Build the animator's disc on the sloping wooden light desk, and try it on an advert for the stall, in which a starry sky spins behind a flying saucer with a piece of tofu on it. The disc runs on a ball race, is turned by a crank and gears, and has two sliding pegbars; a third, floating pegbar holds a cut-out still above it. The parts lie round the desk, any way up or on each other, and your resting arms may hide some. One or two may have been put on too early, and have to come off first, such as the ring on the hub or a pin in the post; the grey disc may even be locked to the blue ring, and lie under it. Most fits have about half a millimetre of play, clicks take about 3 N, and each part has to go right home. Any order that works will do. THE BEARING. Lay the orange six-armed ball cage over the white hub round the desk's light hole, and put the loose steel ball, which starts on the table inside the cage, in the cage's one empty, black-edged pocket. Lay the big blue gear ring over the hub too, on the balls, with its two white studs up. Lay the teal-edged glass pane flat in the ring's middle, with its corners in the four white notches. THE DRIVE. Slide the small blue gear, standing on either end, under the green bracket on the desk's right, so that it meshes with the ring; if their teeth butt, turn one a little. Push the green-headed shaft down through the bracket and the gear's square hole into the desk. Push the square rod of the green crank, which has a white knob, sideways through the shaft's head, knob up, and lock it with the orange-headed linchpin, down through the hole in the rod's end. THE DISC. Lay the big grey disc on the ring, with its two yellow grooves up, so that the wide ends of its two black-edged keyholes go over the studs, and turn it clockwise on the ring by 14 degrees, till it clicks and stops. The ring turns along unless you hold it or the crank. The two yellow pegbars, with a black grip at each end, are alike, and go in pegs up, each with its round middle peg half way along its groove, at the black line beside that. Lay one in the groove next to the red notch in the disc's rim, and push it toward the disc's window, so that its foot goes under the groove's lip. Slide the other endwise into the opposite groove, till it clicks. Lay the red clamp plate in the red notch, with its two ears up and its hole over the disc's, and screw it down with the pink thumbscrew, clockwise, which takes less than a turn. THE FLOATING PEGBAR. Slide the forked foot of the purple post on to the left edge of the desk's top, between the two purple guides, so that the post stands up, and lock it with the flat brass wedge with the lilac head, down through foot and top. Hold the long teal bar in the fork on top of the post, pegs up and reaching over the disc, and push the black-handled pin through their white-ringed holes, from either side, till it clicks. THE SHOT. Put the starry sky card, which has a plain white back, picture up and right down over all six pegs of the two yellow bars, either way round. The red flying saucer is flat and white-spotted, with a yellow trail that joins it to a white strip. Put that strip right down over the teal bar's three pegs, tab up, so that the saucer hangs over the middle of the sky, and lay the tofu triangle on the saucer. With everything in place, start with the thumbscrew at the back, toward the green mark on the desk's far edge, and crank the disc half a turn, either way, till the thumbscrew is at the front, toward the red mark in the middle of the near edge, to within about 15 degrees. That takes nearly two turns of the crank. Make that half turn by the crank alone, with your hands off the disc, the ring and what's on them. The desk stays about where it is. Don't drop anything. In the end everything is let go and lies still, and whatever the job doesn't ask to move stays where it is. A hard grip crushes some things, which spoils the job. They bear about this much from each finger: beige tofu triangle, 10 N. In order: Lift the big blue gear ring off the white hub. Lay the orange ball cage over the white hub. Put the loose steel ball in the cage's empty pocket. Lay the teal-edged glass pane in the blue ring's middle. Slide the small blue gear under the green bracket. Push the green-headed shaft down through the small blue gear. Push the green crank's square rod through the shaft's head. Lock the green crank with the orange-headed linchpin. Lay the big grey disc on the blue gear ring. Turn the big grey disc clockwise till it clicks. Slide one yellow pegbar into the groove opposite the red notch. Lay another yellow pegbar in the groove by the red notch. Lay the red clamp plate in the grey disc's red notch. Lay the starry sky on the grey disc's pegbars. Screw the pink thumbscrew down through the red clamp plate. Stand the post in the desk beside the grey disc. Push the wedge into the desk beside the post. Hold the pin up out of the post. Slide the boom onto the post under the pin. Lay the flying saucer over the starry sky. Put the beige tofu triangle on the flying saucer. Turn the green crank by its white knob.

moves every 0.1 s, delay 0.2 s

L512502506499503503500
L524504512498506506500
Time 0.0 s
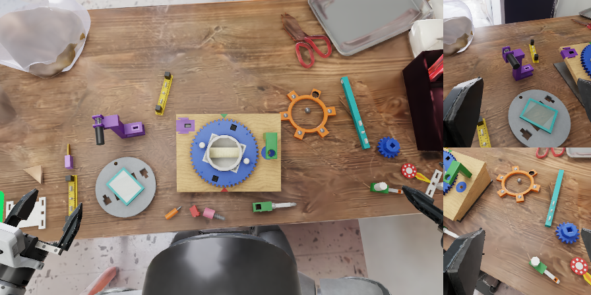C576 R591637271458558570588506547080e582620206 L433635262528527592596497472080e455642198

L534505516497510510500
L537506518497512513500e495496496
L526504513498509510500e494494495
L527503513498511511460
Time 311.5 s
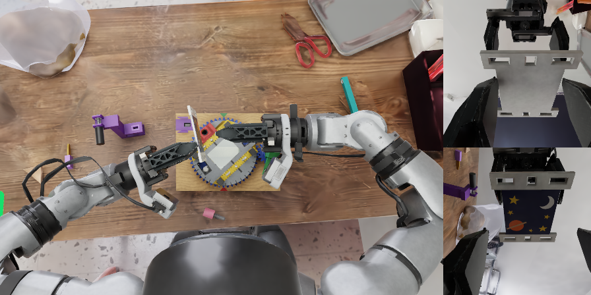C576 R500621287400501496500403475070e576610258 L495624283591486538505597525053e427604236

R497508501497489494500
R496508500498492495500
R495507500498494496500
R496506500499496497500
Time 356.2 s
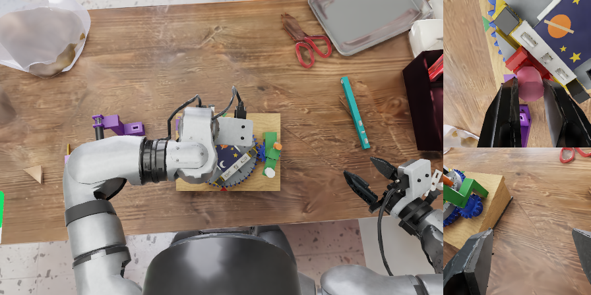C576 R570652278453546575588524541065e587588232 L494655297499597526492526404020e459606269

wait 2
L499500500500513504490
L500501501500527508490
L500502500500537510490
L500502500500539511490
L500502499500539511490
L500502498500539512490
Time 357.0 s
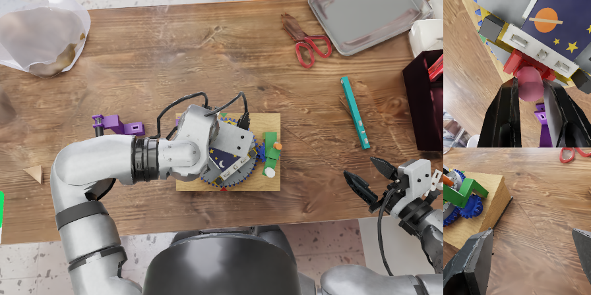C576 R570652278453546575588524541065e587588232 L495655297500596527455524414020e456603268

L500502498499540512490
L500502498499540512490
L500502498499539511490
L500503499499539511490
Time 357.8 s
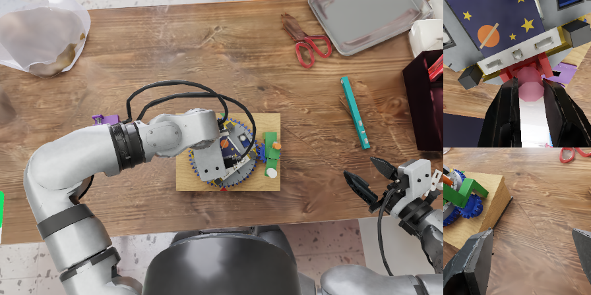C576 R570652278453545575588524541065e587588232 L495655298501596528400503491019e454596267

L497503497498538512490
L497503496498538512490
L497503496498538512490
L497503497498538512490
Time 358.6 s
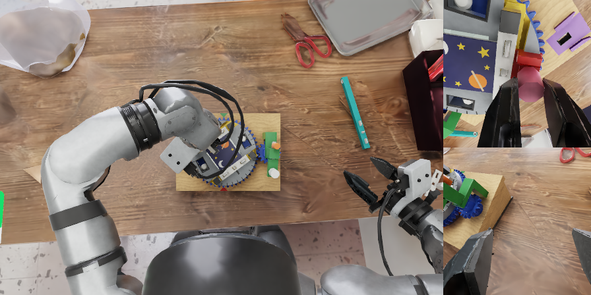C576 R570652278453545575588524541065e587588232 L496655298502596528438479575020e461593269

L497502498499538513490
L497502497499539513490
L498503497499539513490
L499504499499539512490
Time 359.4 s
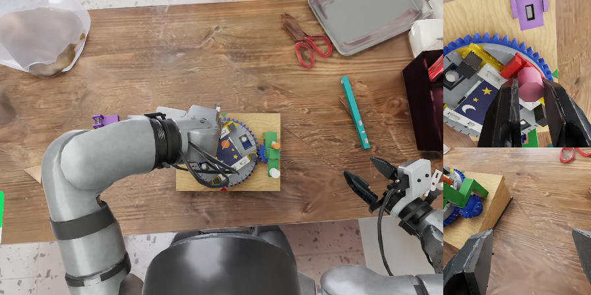C576 R570652278453545575588524541065e587588232 L497655298501596529534473590020e469580266

L500500500500500500490
L500500500500500500490
hold
hold
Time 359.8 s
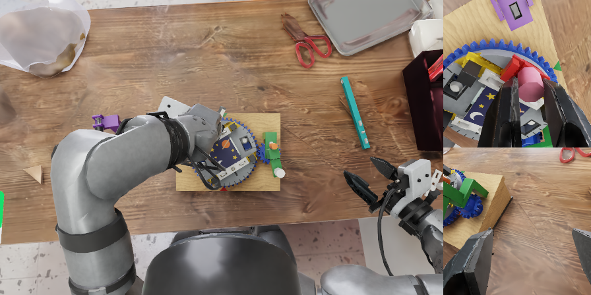C576 R570652278453545575588524541065e587588232 L497655298502596529542473586019e473576264

hold
L499501500499499499515
L499502500499499500515
L498501500499499500512
L496500503
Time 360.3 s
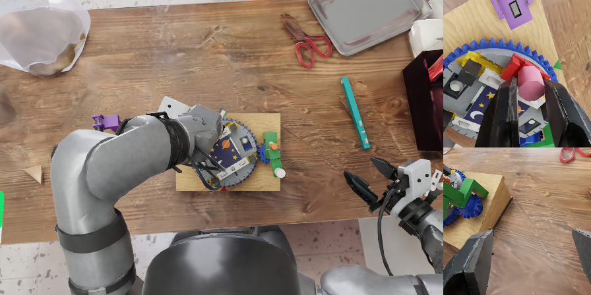C576 R570652278453545575588524541065e587588232 L498656297504596527543474586032e473576264

L497499502
L499499502
hold
hold
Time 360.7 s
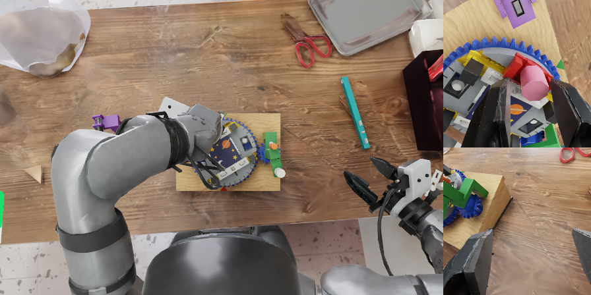C576 R570652278453545575588524541065e587588232 L497656298503596527542474587033e473576264

hold
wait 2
L500487496
L499474493
L496473491499496492500
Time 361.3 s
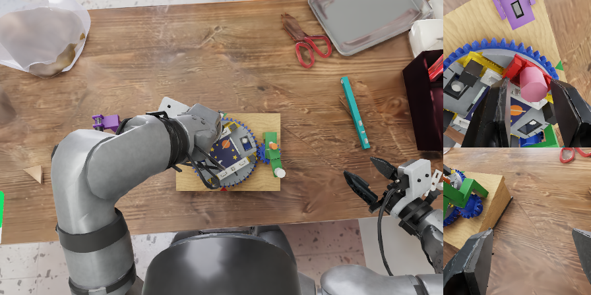C576 R570652278453545575588524541065e587588232 L497654298503596528542473587033e472575263

L493482492498493485500
L491491494498491480500e467495490
L492495496499491481500e469499490
L492498496499490481512
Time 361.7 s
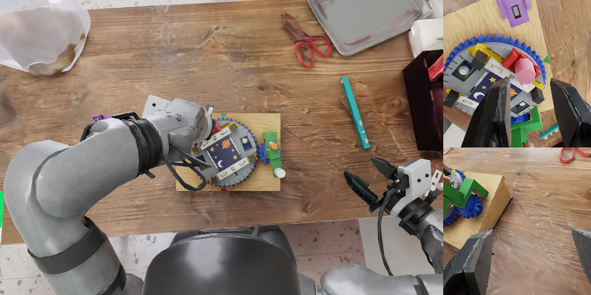C576 R570652278453545575588524541065e587588232 L494646297514595529529468590033e463571259

L492499498500489481512
L493500497500489481506
L493500498501489481500
L494500498501488482500
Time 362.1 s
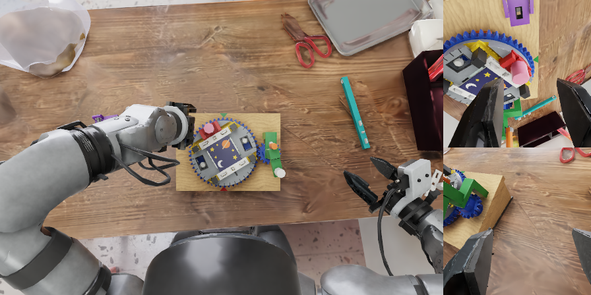C576 R570652278453545575588524541065e587588232 L489644297531589534505463593045e451572255

L495501498501488483500e471520488
L495501498500487483500e472522487
L496498500502487483500
L498495502504488484500
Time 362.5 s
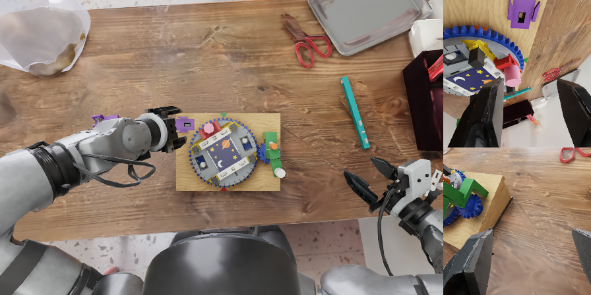C576 R570652278453545575588524541065e587588232 L484646297543580542477465591045e441578250

L499496501503487484500
L498497500502486484500
L497499500501485484500e486517487
L498499500501485484500e488517488
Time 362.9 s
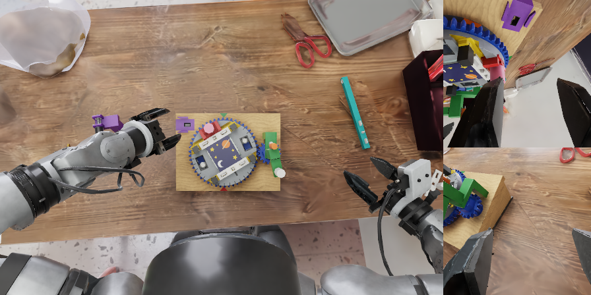C576 R570652278453545575588524541065e587588232 L480645298546571554454467583045e434584245

L499495502503484485500
L501492503504484485500
L500495502502484485500
L498496502501483485500
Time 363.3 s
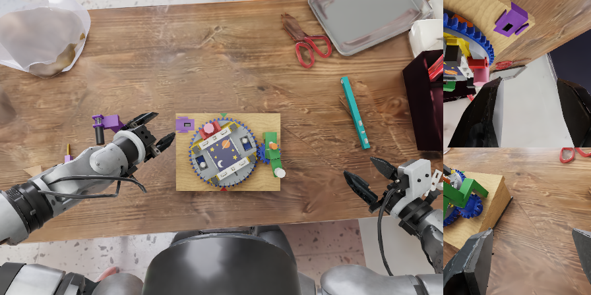C576 R570652278453545575588524541065e587588232 L476646299544562565432476569045e431589241

L498497501501482486500
L497497501500482486500
L497498501500482487500
L496498501499481487500
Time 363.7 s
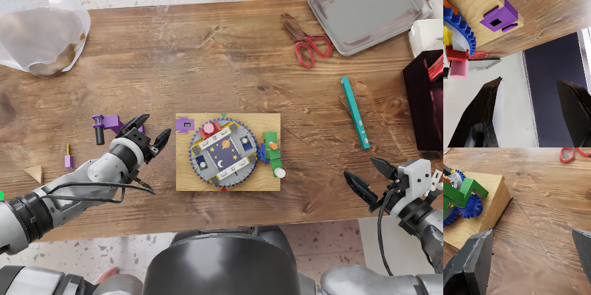C576 R570652278453545575588524541065e587588232 L473647300536556575415487551045e429591239

L497499500499481487500
L498498501499481487500
L498497502499481487500
L498497502498480488500e500511504
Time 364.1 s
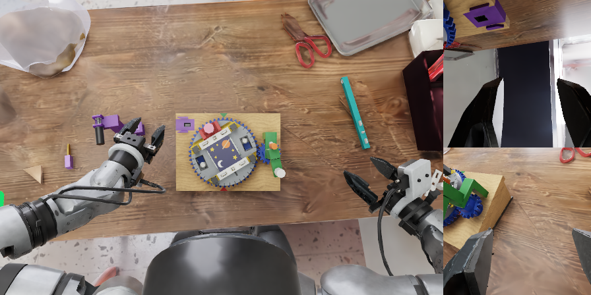C576 R570652278453545575588524541065e587588232 L468648300522553581404499527045e429594240

L497498501498480488500e500511505
L499496503499481488500
L499493505499481488500
L497498502497480489500
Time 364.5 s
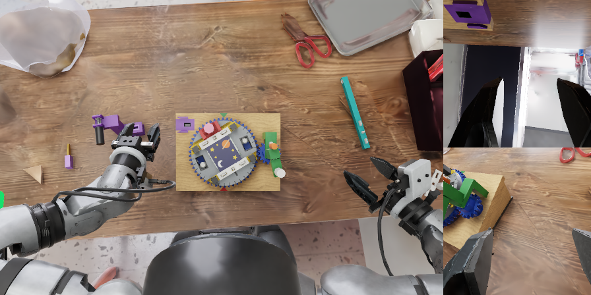C576 R570652278453545575588524541065e587588232 L465649301507554584401510502045e430597242

L496499501496479489500
L496500501495480489500
L496500501495480489500
L496501501495480489500
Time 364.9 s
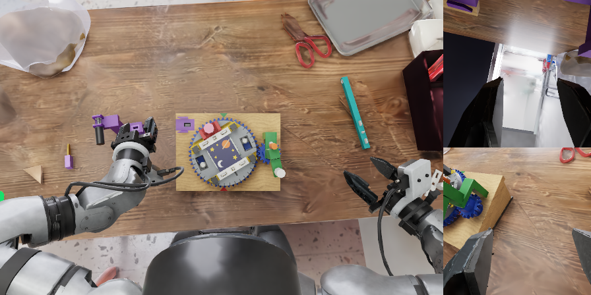C576 R570652278453545575588524541065e587588232 L461650302491558581405520475045e431599246

L496501501495479489500
L494501502494479490500
L494501502494480490500e504508507
L494502502493480490500e504508506
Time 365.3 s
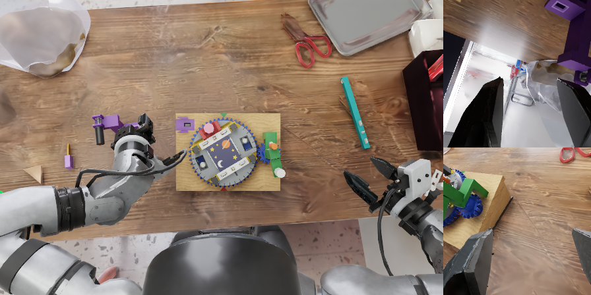C576 R570652278453545575588524541065e587588232 L458651302477566572418526450045e433600250

L496500503494480490500
L497499504494480490500
L495501503493480490500
L495501503493481489500
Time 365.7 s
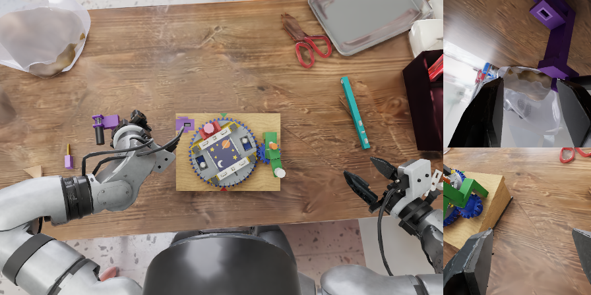C576 R570652278453545575588524541065e587588232 L455653302467575558436527428045e435602253

L495501503493481489500
L496502503493481489500
L496503503492481490500
L495503503492481489500
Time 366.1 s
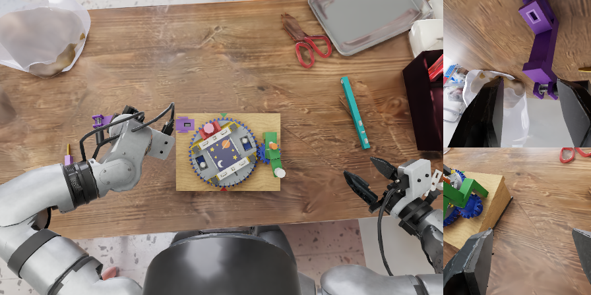C576 R570652278453545575588524541065e587588232 L451655303463584541459524412045e437603255

L495503504491481489500
L495504504491482489500
L496505504491482489500
L495505504492483489500
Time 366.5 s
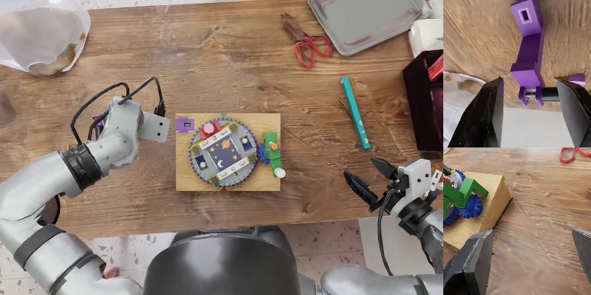C576 R570652278453545575588524541065e587588232 L447657303465591521484516403045e439604257

L496505504492484489500
L497505503493486490500
L498506503494488491500
L498507503495491492500
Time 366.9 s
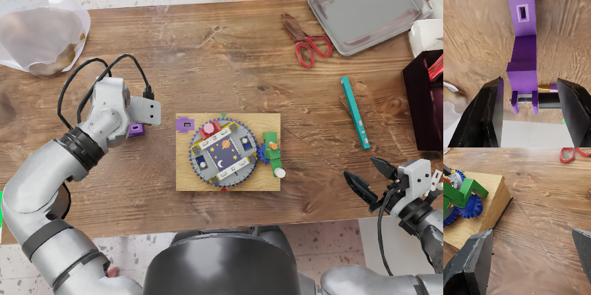C576 R570652278453545575588524541065e587588232 L444660304472596504505506400045e442605260

L499507503496493493500e508499506
L501504503498496495500e506496505
L502505502500498497500
L503506501
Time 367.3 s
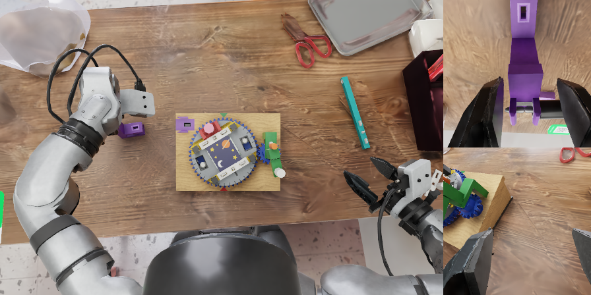C576 R570652278453545575588524541065e587588232 L443663304478598496516499401045e444606262

L504505502
L503505502
L503505502
L503505502
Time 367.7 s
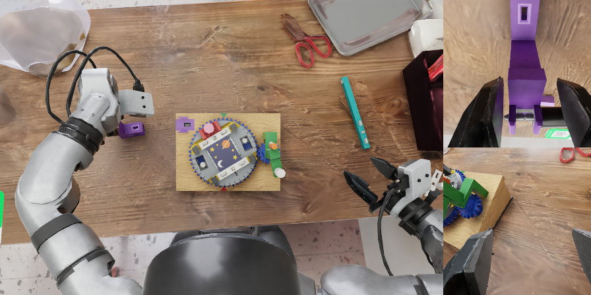C576 R570652278453545575588524541065e587588232 L442665304479598495517499402045e445606262

L504504502
L505501503
L505500503
L505499502
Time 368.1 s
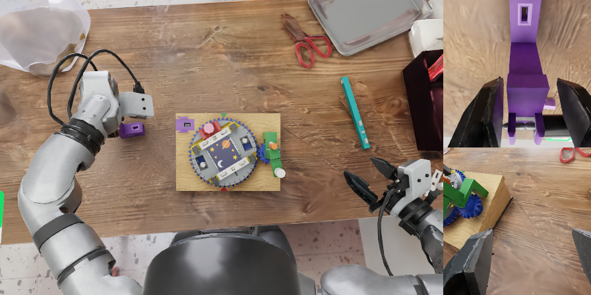C576 R570652278453545575588524541065e587588232 L442667304479598495517499402045e445607262

L504499502
L504499502
L503499502
L503499501
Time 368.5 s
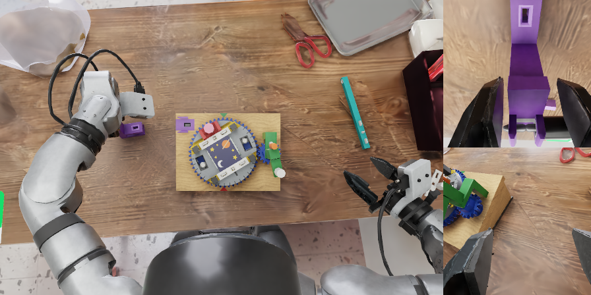C576 R570652278453545575588524541065e587588232 L442667304479598496517499401045e445607262

L502499501
hold
hold
hold
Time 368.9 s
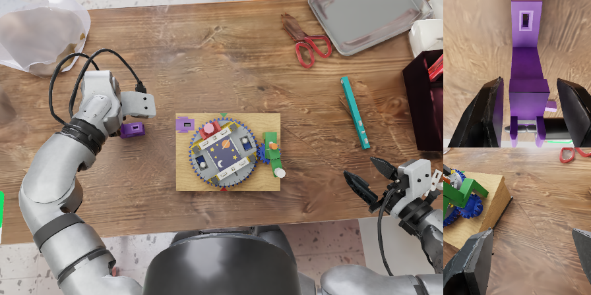C576 R570652278453545575588524541065e587588232 L443667304480598496516500401045e445608262

L499505500
L499509501
L499511501
L500510501
L499508500
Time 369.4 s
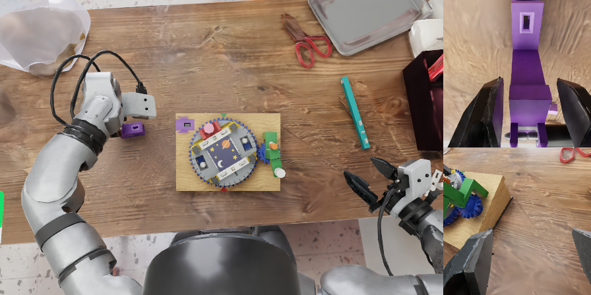C576 R570652278453545575588524541065e587588232 L443669304480598496516500401045e446609262

L499506500
L499506500
L500506500
L499507499
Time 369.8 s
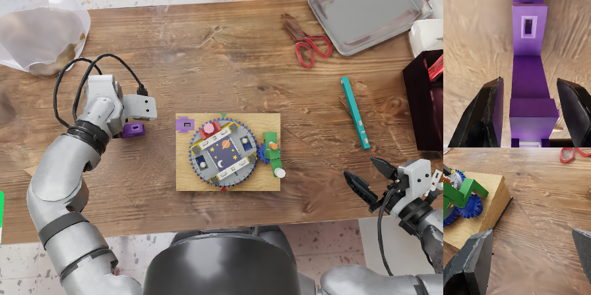C576 R570652278453545575588524541065e587588232 L443671305480598497516500401045e446610263

L499505499
L499503499
hold
hold
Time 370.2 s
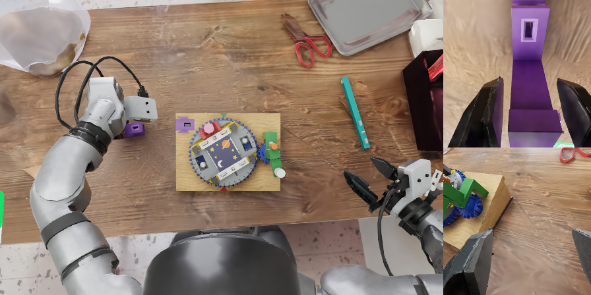C576 R570652278453545575588524541065e587588232 L443673304480598497517500401045e447611263

hold
L500502500499500500460
L500501500499500500460
L499501499499500501470
L500501499499500501475
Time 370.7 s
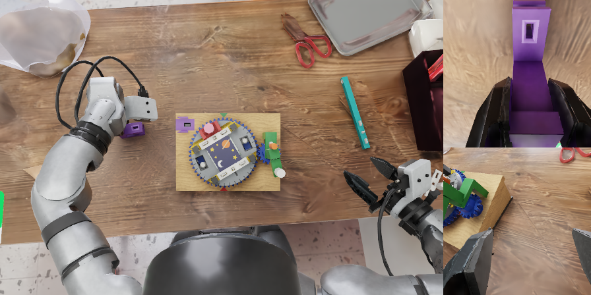C576 R570652278453545575588524541065e587588232 L443673305480598496517500401026e447611263

L499500499500500501474
L500500499500500500474
hold
hold
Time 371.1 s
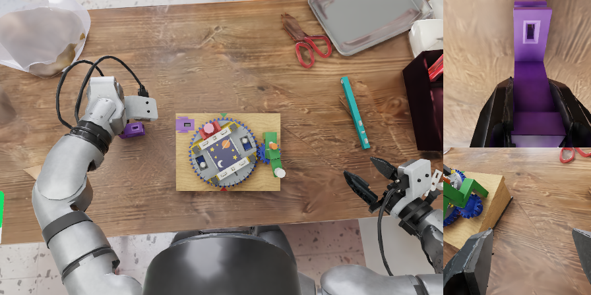C576 R570652278453545575588524541065e587588232 L443673305480598497517500401026e447611263

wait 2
L501489500501501500490
L503477499502502501490
L515472500509506501490
L526474500515509501490
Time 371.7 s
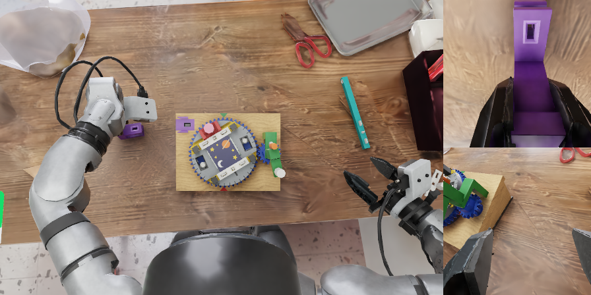C576 R570652278453545575588524541065e587588232 L442670304480598497516500401026e445610262

L531480500517511501490
L531483503516510501490
L522487505512507501490
L517490506510504501490
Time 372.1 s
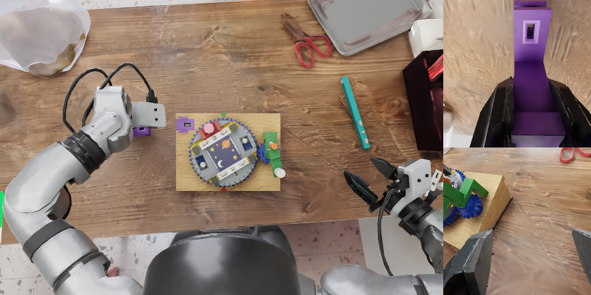C576 R570652278453545575588524541065e587588232 L451665302479597512506513401026e441606259

L516491507509503500490
L517491507508503500490
L513492507507503500490
L511493507506502500490
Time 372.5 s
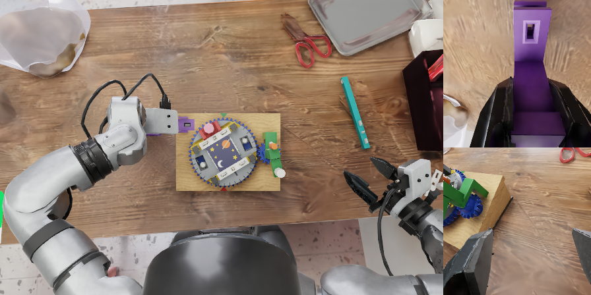C576 R570652278453545575588524541065e587588232 L456663301479596519502520402026e442606259

L510493507505502500490
L510493507504501500490
L508493507504501500490
L508495506503501500490
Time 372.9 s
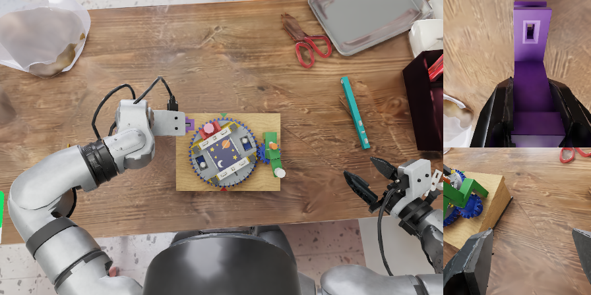C576 R570652278453545575588524541065e587588232 L459663302479595521501522402026e443606260

L508495506504501500490
L508494506504501500490
L505494506504501500490
L504494506503501500490
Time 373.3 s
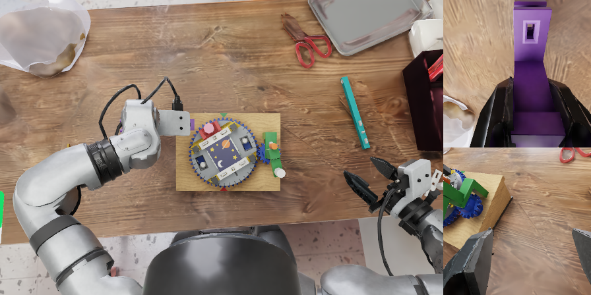C576 R570652278453545575588524541065e587588232 L461663302479595522501522403026e444607261

L504494506503501499490
L503494506503501499490
L503494506503501499490
L502495506503501500490
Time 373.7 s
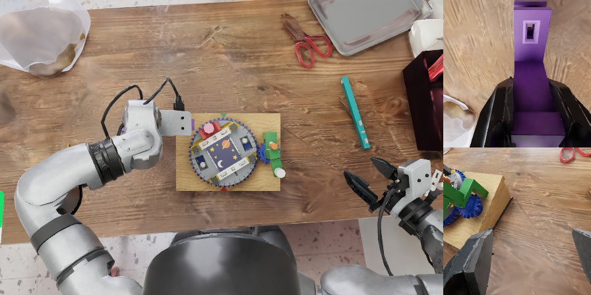C576 R570652278453545575588524541065e587588232 L462663302479595522501523403026e444607262

L501497504
L501498502
hold
hold
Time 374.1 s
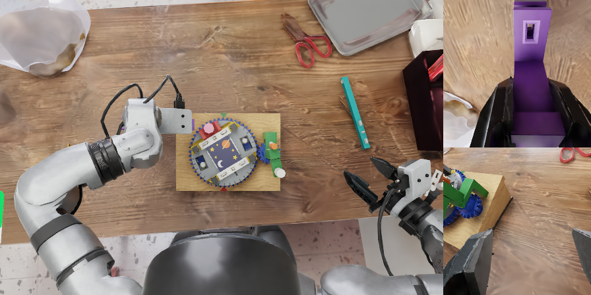C576 R570652278453545575588524541065e587588232 L462662303479595524500525403026e444606262

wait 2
L502500500
L504500500
L504499500
L503499500
L502500499
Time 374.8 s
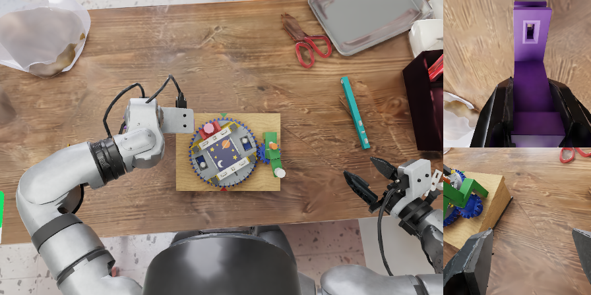C576 R570652278453545575588524541065e587588232 L463661303479595525499525403026e445606262

hold
hold
hold
hold
